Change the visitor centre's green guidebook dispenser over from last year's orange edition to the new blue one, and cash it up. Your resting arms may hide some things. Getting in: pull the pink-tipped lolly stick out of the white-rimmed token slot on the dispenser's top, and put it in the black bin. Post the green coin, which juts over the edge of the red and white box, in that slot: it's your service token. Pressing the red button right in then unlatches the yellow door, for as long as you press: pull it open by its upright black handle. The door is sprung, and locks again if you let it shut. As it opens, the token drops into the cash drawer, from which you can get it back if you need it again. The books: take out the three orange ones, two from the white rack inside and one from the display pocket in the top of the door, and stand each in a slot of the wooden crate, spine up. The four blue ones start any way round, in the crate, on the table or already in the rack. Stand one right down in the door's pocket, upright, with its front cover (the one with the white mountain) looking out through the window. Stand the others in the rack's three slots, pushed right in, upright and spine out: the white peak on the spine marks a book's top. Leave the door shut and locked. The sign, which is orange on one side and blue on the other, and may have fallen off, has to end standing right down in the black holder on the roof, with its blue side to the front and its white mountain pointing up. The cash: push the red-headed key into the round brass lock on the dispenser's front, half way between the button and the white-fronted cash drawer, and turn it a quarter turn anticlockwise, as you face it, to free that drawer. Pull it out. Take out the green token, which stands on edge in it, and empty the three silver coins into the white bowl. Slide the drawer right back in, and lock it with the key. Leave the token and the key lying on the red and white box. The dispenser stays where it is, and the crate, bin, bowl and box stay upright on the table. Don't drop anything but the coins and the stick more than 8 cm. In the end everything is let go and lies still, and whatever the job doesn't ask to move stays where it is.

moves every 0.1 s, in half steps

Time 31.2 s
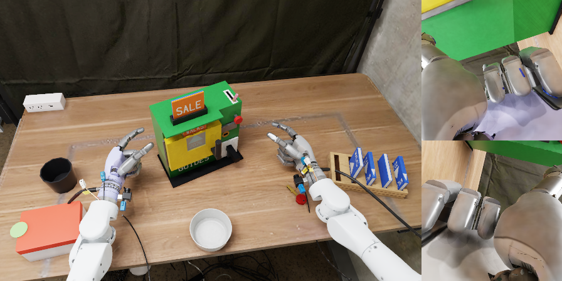C551 R548689413408493538471448419095e603661278 L455678398588488545462540583096e432657256

L504482488507502505500
L508464477513502510500
L510442463522504517493
L513430451527506520493
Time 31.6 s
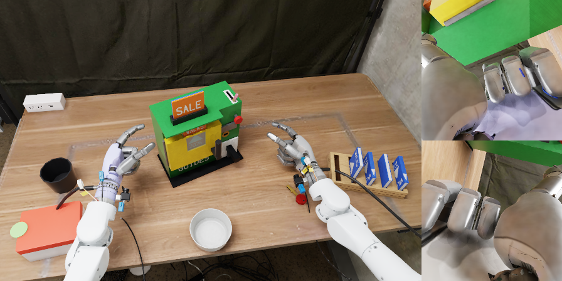C551 R548689413408493538471448419095e603661278 L457669393590491542462527588092e429657252

L520422448531506523493
L526422447531506525500
L539424453528510526494
L547428458528510526500
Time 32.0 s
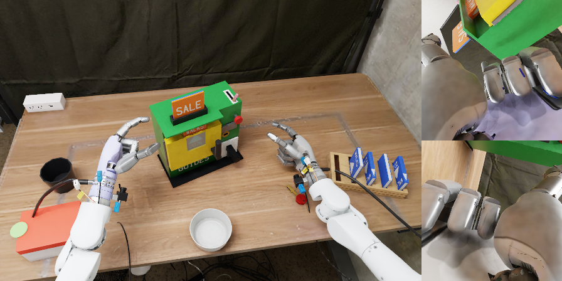C551 R548689413408493538471448419095e603661278 L463653384593500536464501593082e425654248

L555436468526512528494
L562444475526514530500
L565450485524512530494
L566456492522512528500
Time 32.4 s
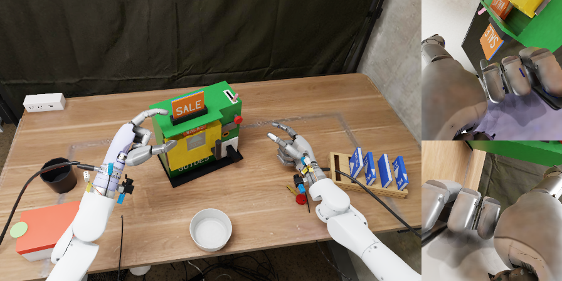C551 R548689413408493538471448419095e603661278 L476643379595514529474478594072e423652250

L547472495513510518500
L548476501513510520496
L562480505518510527495
L546482505513508520500
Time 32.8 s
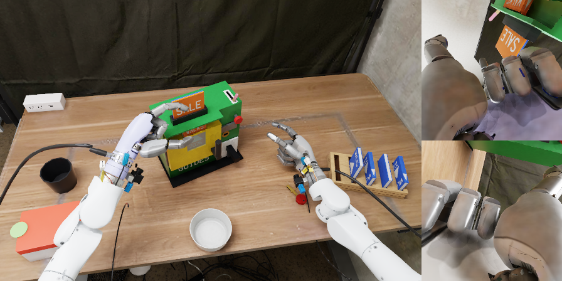C551 R548689413408493538471448419095e603661278 L486639379593526525485466593066e422651255

L547482509513508520496
L561490513516510529495
L568490518517512535493
L565492524517510535500
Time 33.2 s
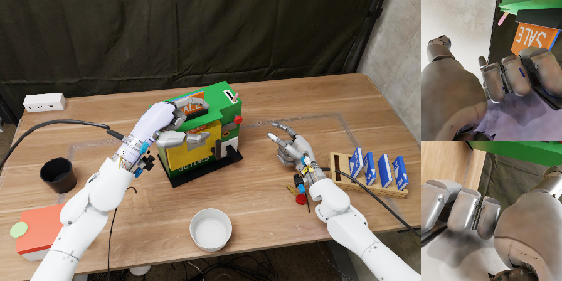C551 R548689413408493538471448419095e603661278 L498639382587543522500454589057e423648263

L557494527517510535494
L553496524517510535500
L545496525519508535494
L541498524517508535500
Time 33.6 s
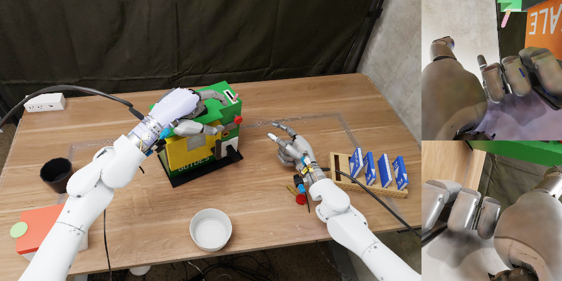C551 R548689413408493538471448419095e603661278 L507639387575561524517446583048e424644274

L537500524517508537494
L535498523517510537500
L531496523517510537494
L527498524517508537500
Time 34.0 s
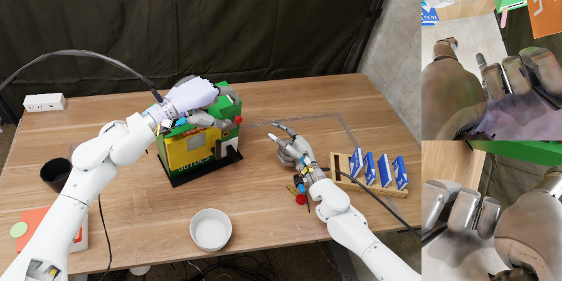C551 R548689413408493538471448419095e603661278 L513641391558577528537445575038e425638283

L525496524517508535495
L525496522517508535500
L523496522519508537500
L521494521519510537500
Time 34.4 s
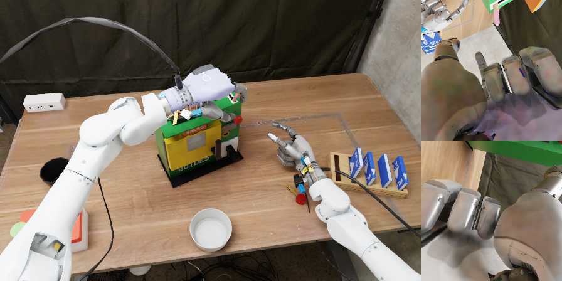C551 R548689413408493538471448419095e603661278 L517641396538585535554448566033e427631291

L519494521517510537500
L517494521517508537500
L517494521517508535500
L515494518517508535500
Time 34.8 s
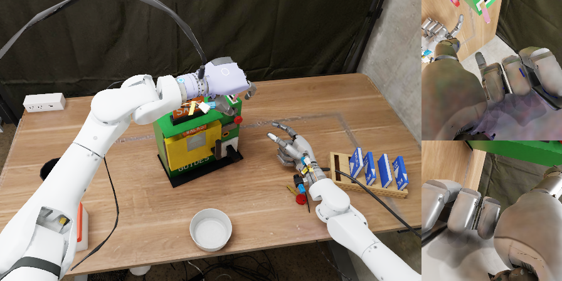C551 R548689413408493538471448419095e603661278 L519641400518588544570457557033e429623299

L513496518517508537500
L513496518519508537500
L511496518519508537500
L510498518517508537500
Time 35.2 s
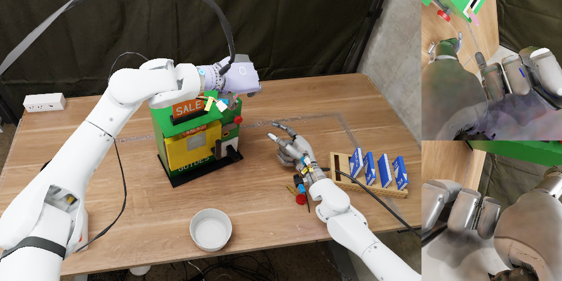C551 R548689413408493538471448419095e603661278 L521641404497584554582471549033e433615305

L509500520517508537500
L507502521517506537500
L504510525517506537500
L502514525515506533500
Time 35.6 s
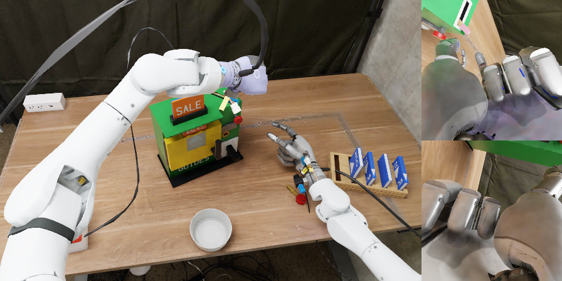C551 R548689413408493538471448419095e603661278 L521643409479574564589487544033e438609310

L502510514509504520500
L500510510503502509500
L496512512
L496514512
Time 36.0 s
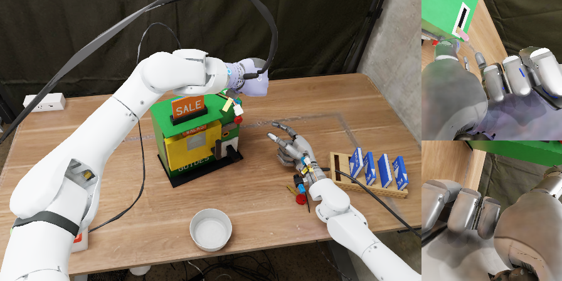C551 R548689413408493538471448419095e603661278 L520645412476571566590492542033e440607311

L497512510
L499510510502502502500
L499510510
L499510508
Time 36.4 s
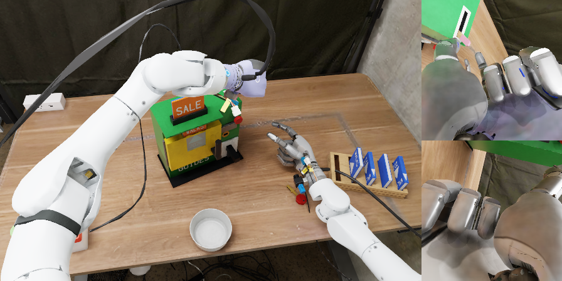C551 R548689413408493538471448419095e603661278 L520647414476570567591492541033e441607311

L499506506
hold
hold
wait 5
L499510506
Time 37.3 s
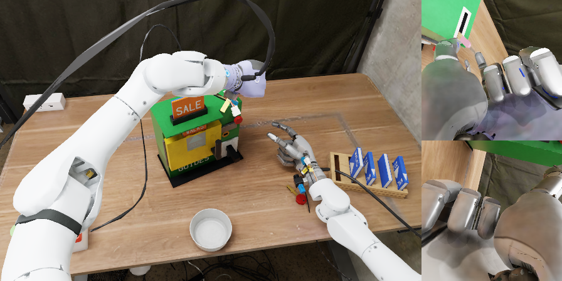C551 R548689413408493538471448419095e603661278 L520648414476570567591492541033e441607312

L498520512502500502500
L496528514504500503500
L496530514
L497522506500498502469
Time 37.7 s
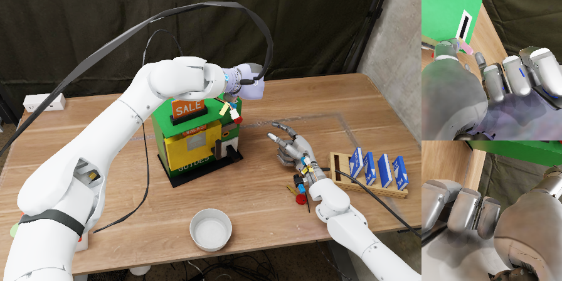C551 R548689413408493538471448419095e603661278 L519652417475569568591492541019e442607312

L498512502500498502469
L502502498500500500495
L503504496
L501504496
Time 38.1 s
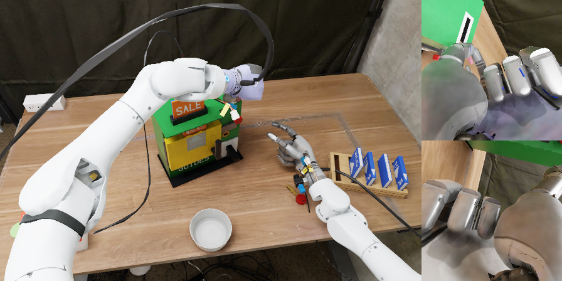C551 R548689413408493538471448419095e603661278 L519652418474568568591493542000e443608312

L500504498
L504482488
L509458479
L514434472
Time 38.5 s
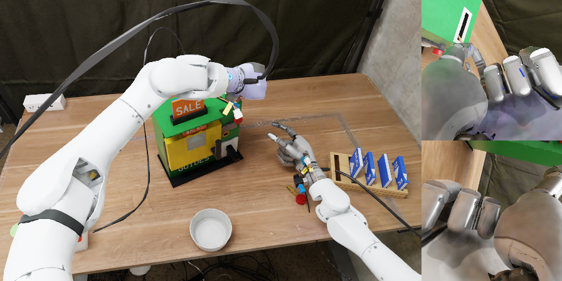C551 R548689413408493538471448419095e603661278 L520648415473569568590493542000e442607312

L512424472
L512422472
L512424472
L512424472
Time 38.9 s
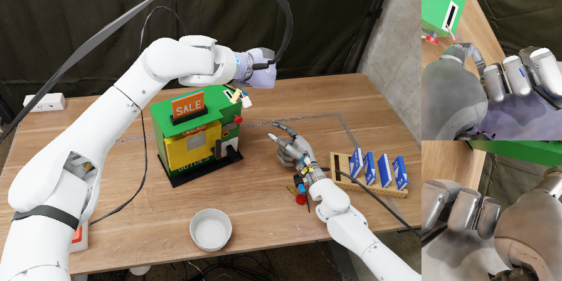C551 R548689413408493538471448419095e603661278 L523634409474569568590493542000e440603312

L512426472
L482438487502496498500
L451450503505492497500
L454474509503492496500
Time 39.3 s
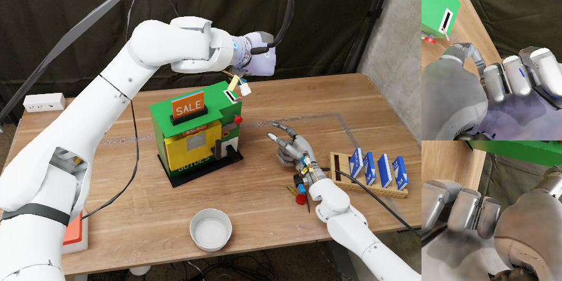C551 R548689413408493538471448419095e603661278 L519623407472568568589491545000e437600312

L452490511501492496500
L441500513500492498500
L422498521500488498500
L447498514500492498500
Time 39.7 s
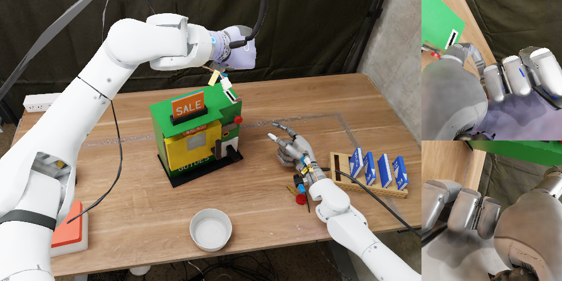C551 R548689413408493538471448419095e603661278 L508622410470568567586489550000e432600309

L448502510500494498500
L436506511500492498500
L419508516500488498500
L448506510500492498500
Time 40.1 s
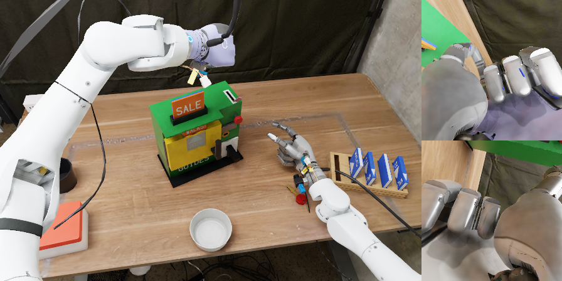C551 R548689413408493538471448419095e603661278 L498622412467568565583488554000e428601306

L448508508500492498500
L436510509500490498500
L418512510500488498500
L447508506500492498500
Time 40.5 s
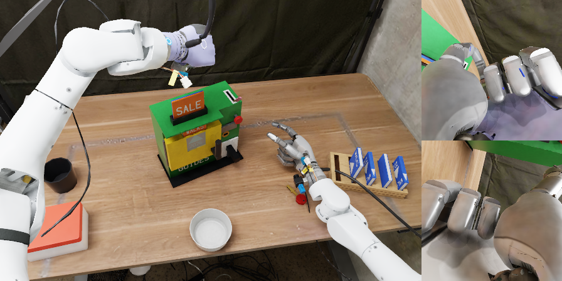C551 R548689413408493538471448419095e603661278 L486624414464568564580487559000e423602303

L447510504500492498500
L439514503500492498500
L419518504498488498500
L445514502498492498500
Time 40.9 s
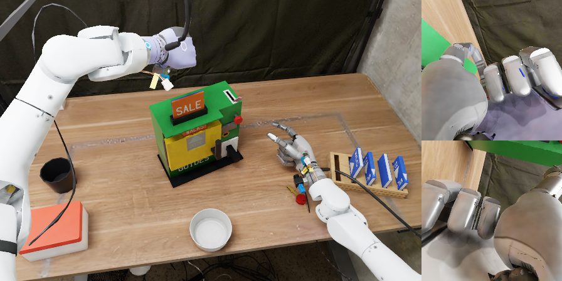C551 R548689413408493538471448419095e603661278 L474626415461569561576486564000e418603299

L448514498498492498500
L438520497498492498500
L422524496498488498500
L446518498498492500500
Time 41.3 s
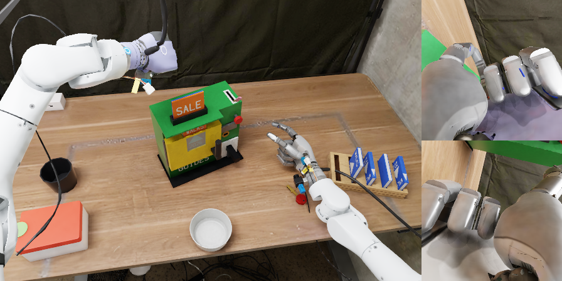C551 R548689413408493538471448419095e603661278 L462630415459570558572486568000e414604294

L451520493498492498500
L441524489496492497500
L423532488496490497500
L449522490498492498500
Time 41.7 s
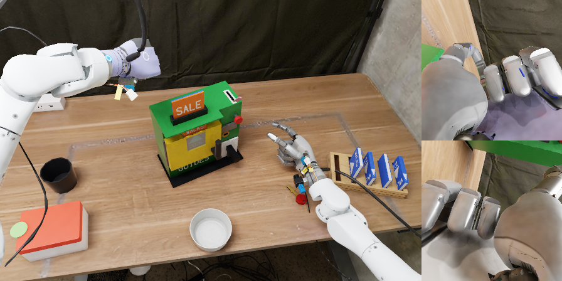C551 R548689413408493538471448419095e603661278 L451634413457571555568485572000e411605290

L449524488496492499500
L444528485496492497500
L428532483496490497500
L449526486496492499500
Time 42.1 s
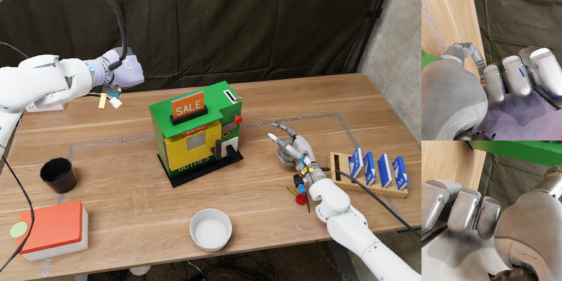C551 R548689413408493538471448419095e603661278 L441639411455573551564486576000e408606285

L451524487496492499500
L444528484496492497500
L428534479496488497500
L450526484496492497500
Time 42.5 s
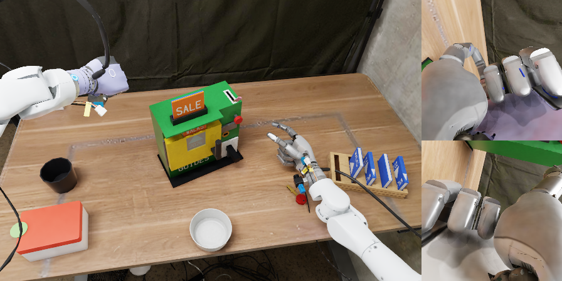C551 R548689413408493538471448419095e603661278 L430644408453575547559487580000e405607281

L454526481496492497500
L447528478496492497500
L431536474496490499500
L452526483496492499500
